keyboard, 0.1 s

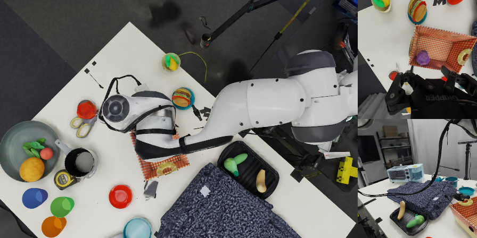R -149 1034 116, 0 100 -1, 50 -2 -86, 88. Camera 1215, 0 99 14, 100 0 0

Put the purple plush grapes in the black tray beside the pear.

> a1 f12 w1
